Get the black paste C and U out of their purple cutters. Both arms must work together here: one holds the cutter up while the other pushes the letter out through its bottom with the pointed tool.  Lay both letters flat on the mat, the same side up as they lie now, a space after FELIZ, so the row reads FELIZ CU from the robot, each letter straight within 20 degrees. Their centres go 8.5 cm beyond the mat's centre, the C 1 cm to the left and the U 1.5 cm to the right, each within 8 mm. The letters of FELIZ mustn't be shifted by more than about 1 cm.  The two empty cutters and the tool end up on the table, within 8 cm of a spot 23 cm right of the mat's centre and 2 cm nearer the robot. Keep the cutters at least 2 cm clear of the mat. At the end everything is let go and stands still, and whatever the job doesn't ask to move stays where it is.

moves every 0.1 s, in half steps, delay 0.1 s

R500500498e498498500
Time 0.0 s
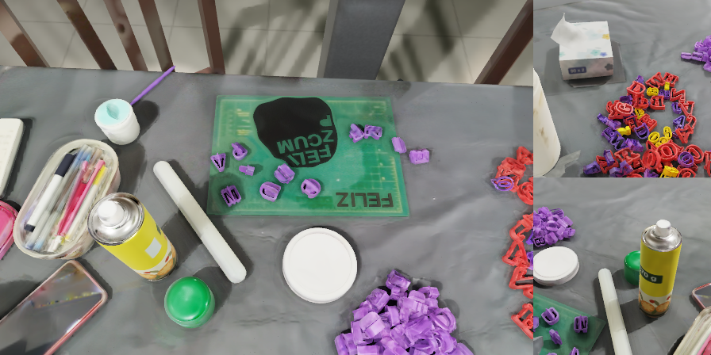C564 R452558338532557425408499460081e458529459 L650559338471558424407500536083e643517460

R501500492e494490499
R504500484498502500500e487480495
R506500475e483470494
R511504471498502500500e477462488
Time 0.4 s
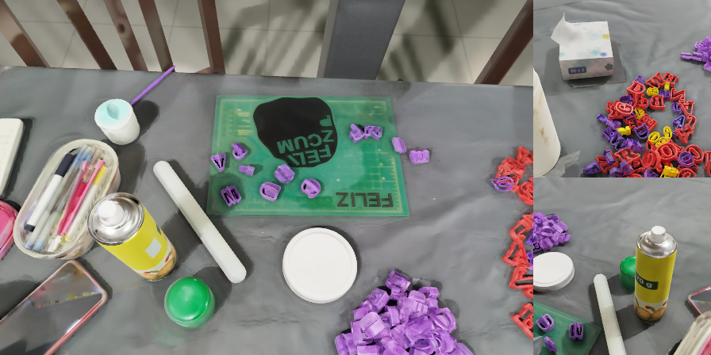C564 R453558334531556423408499462081e455526457 L650559338471558424407500536083e643517460

R515506462498504498500e472454484
R518512460500506496500e470448479
R520520458501508494500e465446471
R520530460503512490500e465444465
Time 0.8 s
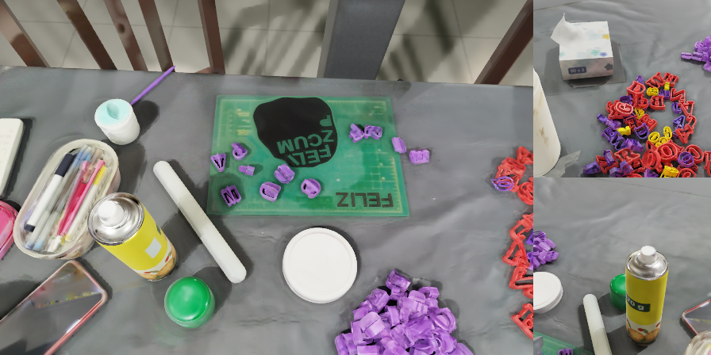C564 R454558325527553420405500468081e450517453 L650559338471558424407500536083e643517460

R519542462507516487500e464444459
R515556468511522487500e463448451
R514570479515526487500e465452445
R511584491521528486500e466458441
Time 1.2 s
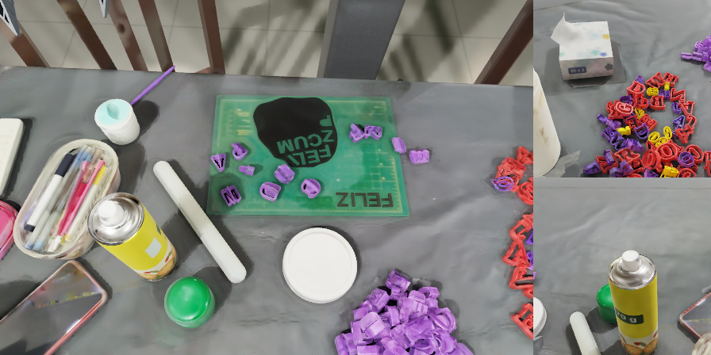C564 R455567318518554418402511486081e443507444 L650559338471558424407500536083e643517460

R509600507527532485500e466466437
R506610524531534485500e470474435
R504618546535536489500e472482436
R502622564539536492500e476488438
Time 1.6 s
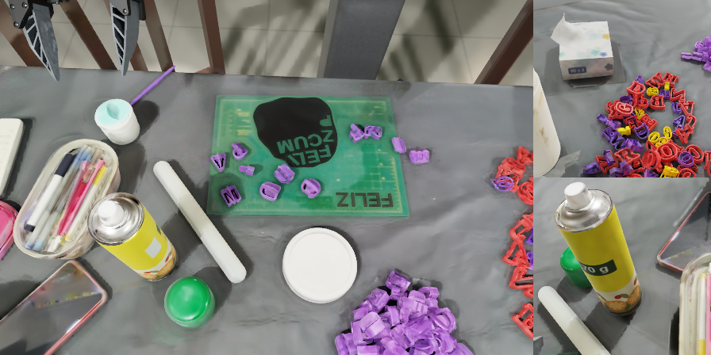C564 R453588321501568427403520517081e437502432 L650559338471558424407500536083e643517460

R508620584541534492500e478496440
R509612598544532494500e481500446
R512602607544530496500e483506451
R512584605540526498500e486510457
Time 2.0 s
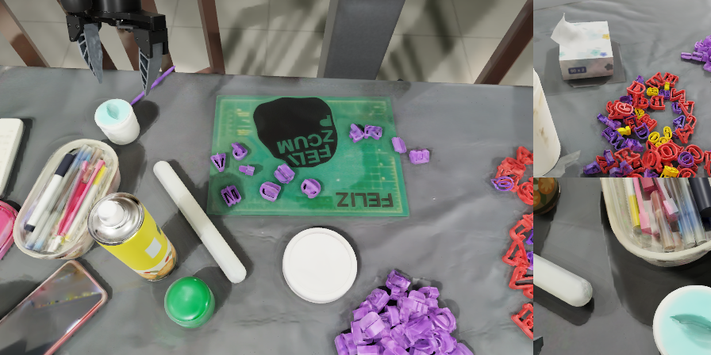C564 R453610340488587452412514546081e433501422 L650559338471558424407500536083e643517460

R513568601538522500500e489510463
R512552587532516501500e491510471
R514534565522512500500e494508480
R508518541514506501500e497504488
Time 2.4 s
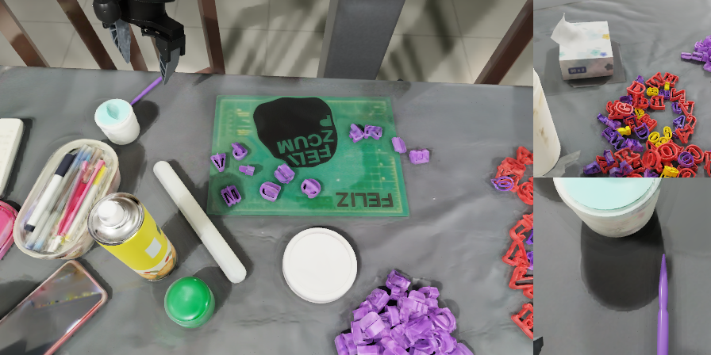C564 R454621357482595474420501560081e431502416 L650559338471558424407500536083e643517460

R506508518506502499500e500502496
R502502504
hold
hold
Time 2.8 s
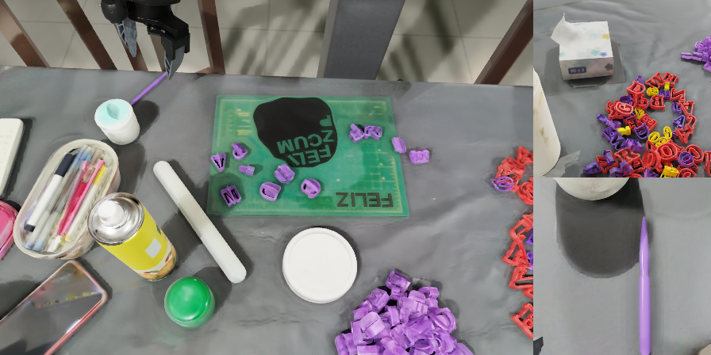C564 R455622359482596477420500560081e431503415 L650559338471558424407500536083e643517459

hold
L500500496e502500498
L495500488e509500493
L490500475498502502500e521498484
L482500461496506502500e532498473
L477502450496508504500e541496462
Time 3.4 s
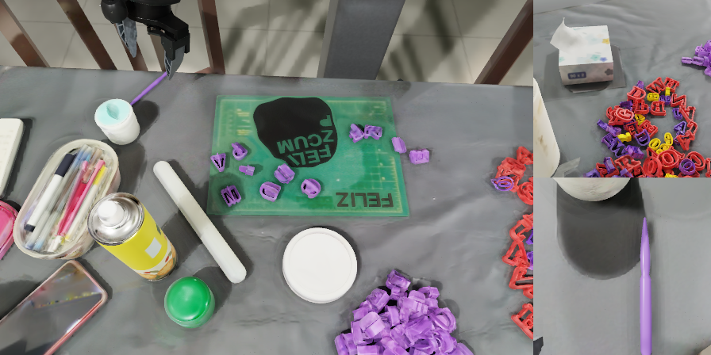C564 R455622359482596477420500560081e431503415 L649558333470556423407500537083e647517456

L470504440498508504500e548496451
L461506431498508504500e551496443
L451508424499508506500e554494433
L440512421499510506500e555494421
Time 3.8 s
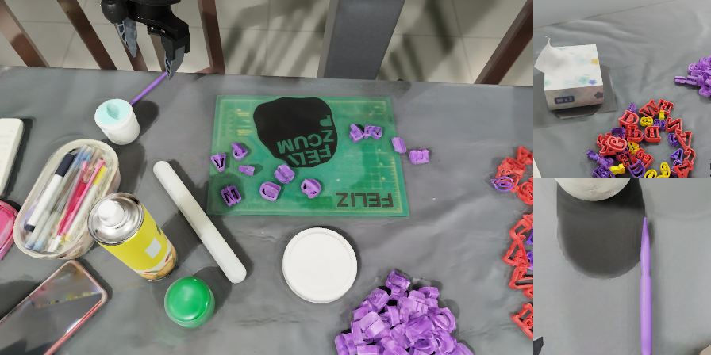C564 R455622359482596477420500560081e431503415 L642559319464553423409498541083e656516445

L430518418501510506500e554496409
L420522417503510508500e551498397
L408528418505512508500e544498387
L398534421507510505500e537498378
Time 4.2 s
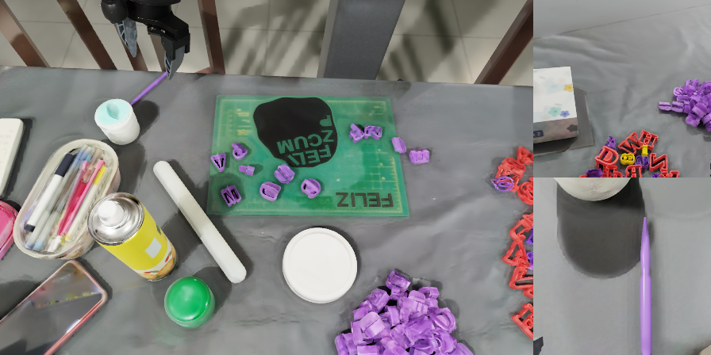C564 R455622359482596477420500560081e431503415 L627563302457552426412493546083e666516425

L387540428509510505500e526500373
L376546437511512505500e514502366
L371554448512510503500e501504363
L364558458514510501500e489506362
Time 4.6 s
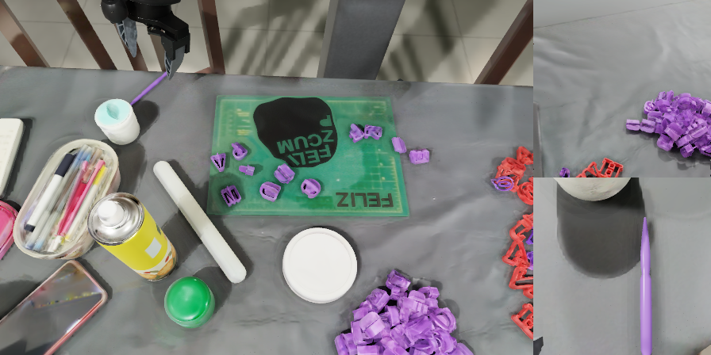C564 R455622359482596477420500560081e431503415 L604571288452555432414487550083e669516400

L357562473516512499500e475506362
L358564483516512495500e461508365
L359566497515510493500e450510372
L361570513515510491500e439512379
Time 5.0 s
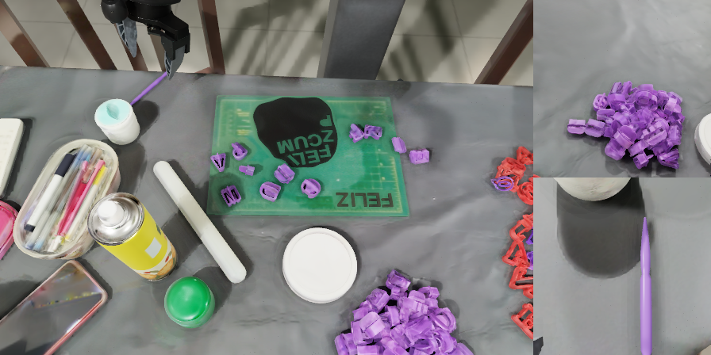C564 R455622359482596477420500560081e431503415 L577584284451564441416484553083e662517374

L366570527515512489500e430512390
L373568538515512487500e422512399
L382564545513512485500e417512409
L391560554510512483500e412512420
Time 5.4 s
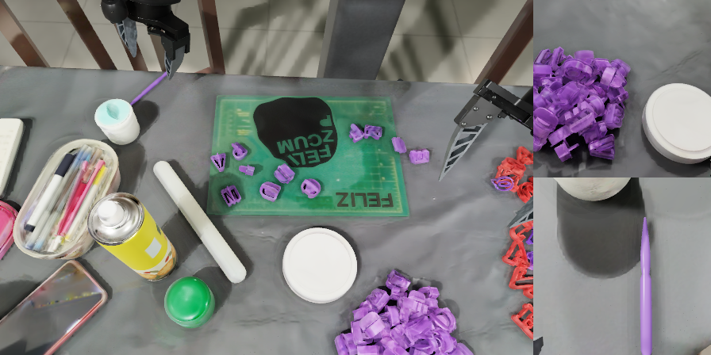C564 R455622359482596477420500560081e431503415 L552598290454574451419486556083e648520353

L403554557510510483500e413512432
L413550560508510483500e414512444
L425544557506510483500e417512453
L435538556504510484500e424510463
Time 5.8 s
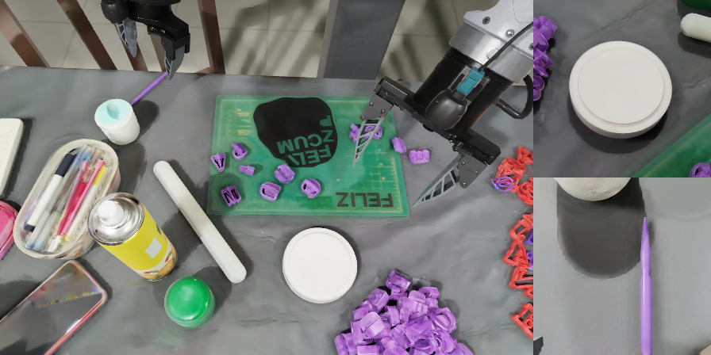C564 R455622359482596477420500560081e431503415 L535608301461582458421493561083e632522341

L447530551503510486500e433508472
L456526546503508490500e444506479
L469520535501506492500e455504486
L478514526501504492500e467504489
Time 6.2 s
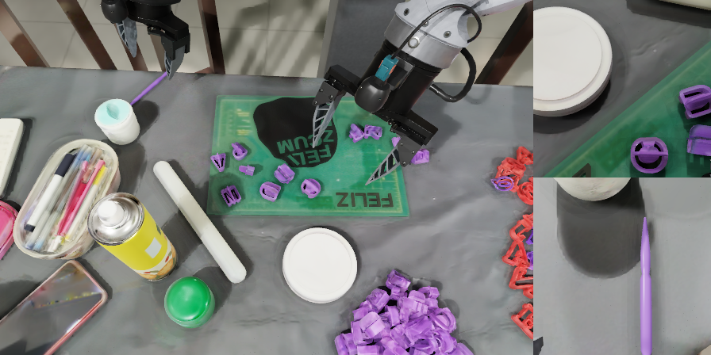C564 R455622359482596477420500560081e431503415 L526613310466586462424499565083e620523336

L487508515e479504494
L495504507e492502499
hold
hold
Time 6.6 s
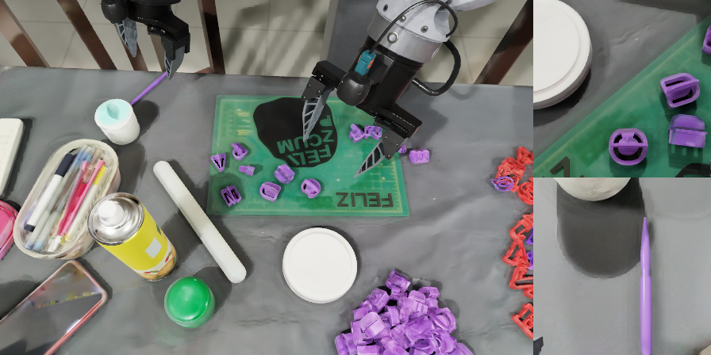C564 R455622359482596477420500560081e431503415 L525614312467587462424500565083e617524335

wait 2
R498506500494500505460 L498506500498500502460
R496510498491500507460 L496512498496500502460
R500516504491498507460 L496514500494500505467
R498516504489498509472 L496514500494500505486
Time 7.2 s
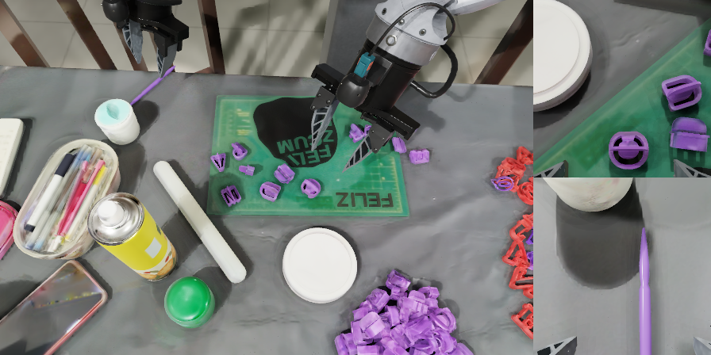C564 R454623358478593470420500560039e431505414 L524615311466585459424500565040e617525335

R499518506491500509484 L498514504496500504495
R497518506491500509493 L496514502494500505500
R496518502489500509500 L496514500494500505500
R495518507491500509500 L498514502496500504500
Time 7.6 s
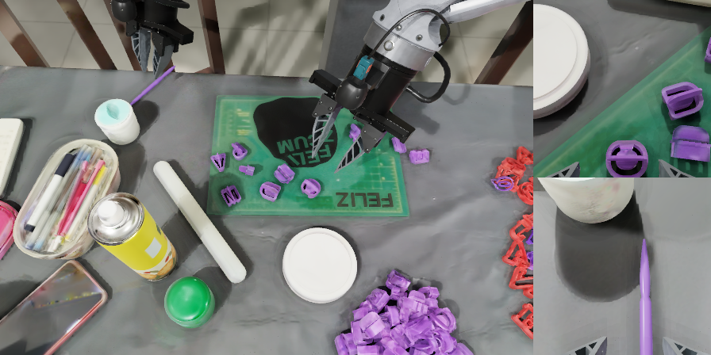C564 R453625358471588462421500561024e430508410 L523618312463582456424500565036e617527336

R499512506496498504500 L498508500
R499510506496500504500 L500506500498500502500
R494510501493500507500 L500506498
R498514504496498504500 L500508500498500502500
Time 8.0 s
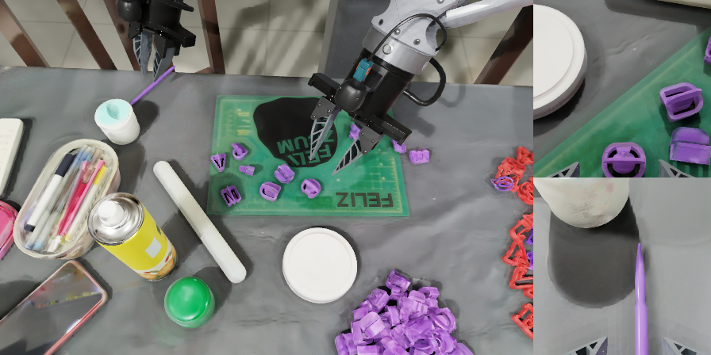C564 R453627358468584457420500561024e429511408 L523619312462581455424500565036e617529336

R498512504498500502500 L498508498496500502500
R496510502496500502500 L498508500
R496510502496500504500 L498508500496502502500
R496510504 L498506498
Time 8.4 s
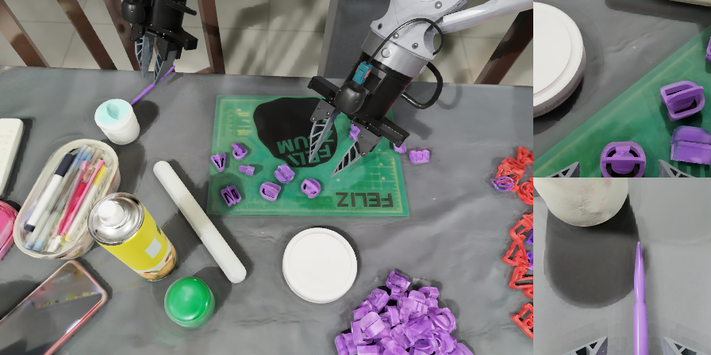C564 R452629358466583455421500561024e429514405 L522620311460579453424500565036e617530336

R500510502 L500508502498500502500
R498510500498498502500 L498506498
R498510502 L498508500496500502500
R498510504 L498506498
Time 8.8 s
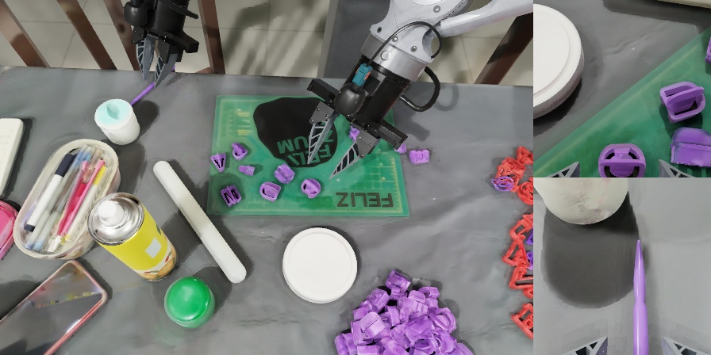C564 R453630358466582454420500560024e429516404 L522622311459577451424500565036e617532337

R496508502 L500508502498500502500
R496508502 L498506498
R498510502 L498508500498500502500
R500510502 L498506500496500502500
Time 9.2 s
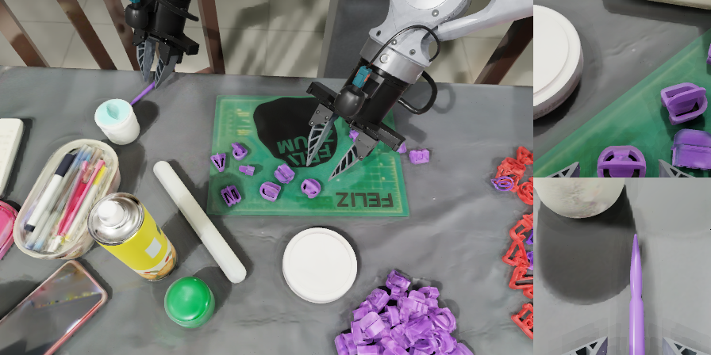C564 R452632358465582454420500560024e429517403 L522623311458576450423500564036e616533337

R498510502 L498508502
R498508502 L498506500
R498504500
hold
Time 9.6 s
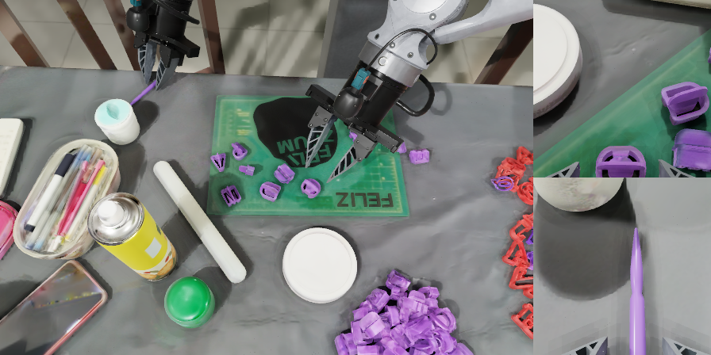C564 R452633358465582454420500560024e429518403 L522624311458575449423500564036e616534337

hold
hold
R498500502500500500477 L496502496491500507500
R496498502500500500477 L493504495485500513500
R496498502500500500488 L498512498487500511500
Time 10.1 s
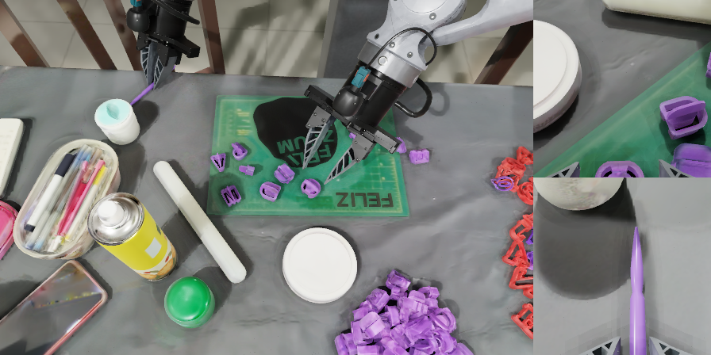C564 R452633358466582454420500560006e429518403 L520624310453569445424500565036e616536338

R498498502500500500495 L499510494487498511500
R500498500500500500495 L499512494487498511500
R502500500500500500495 L500516496489498509500
R502494500 L500514498492498505500
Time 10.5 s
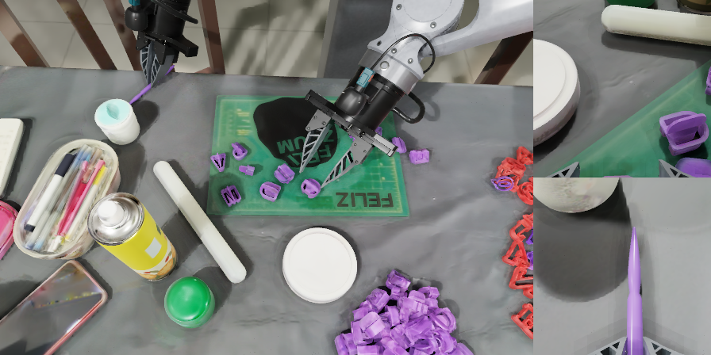C564 R452633359465582454420500560006e429517403 L519625309448559438423500564036e616540339

R502488500 L500510500
R500478500 L500508500
R498472498 L500508498498500502500
R496468496 L500506500
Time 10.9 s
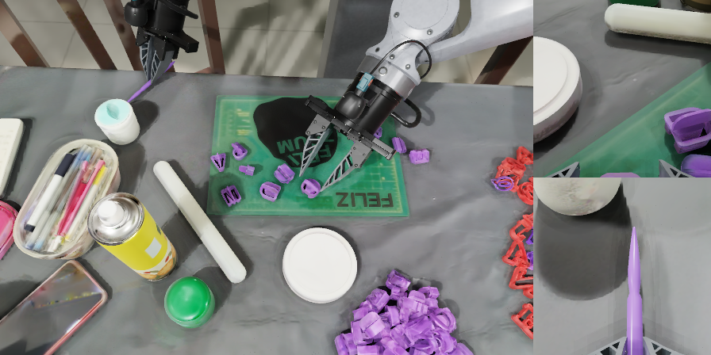C564 R452629359466582455420500560006e429514405 L519627308448557437423500564036e615542340

R495468494 L502508502
R495468494 L500506500
R493468495 L500508500
R493468495 L500506500
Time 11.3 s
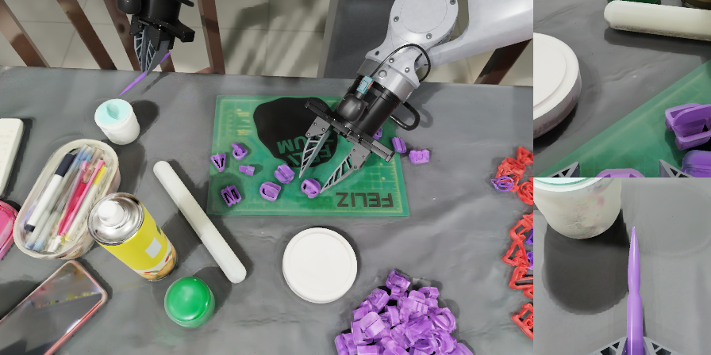C564 R451624359466582455420500560006e430509409 L519628308448557437423500564036e615543340

R495470494 L500506500
R497480494 L500504500
R495482494500498500495 L500504500
R495480492502494502495 L500504500
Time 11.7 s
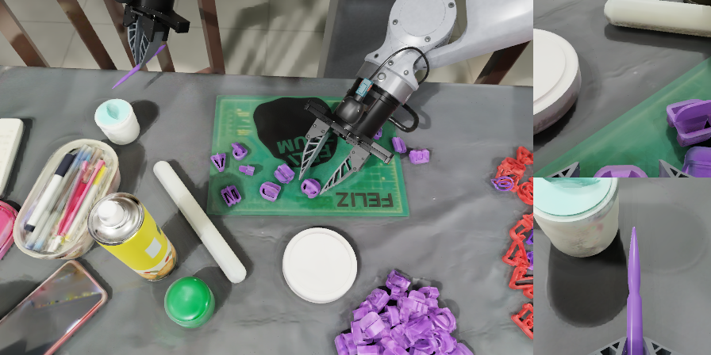C564 R450620358466582455420499560006e430505412 L519629308448557437423500564036e615543340

R493480493 L500504500
R493482491500492502495 L500504502
R493486491502488504495 L500504502
R489486491500488504495 L500504500
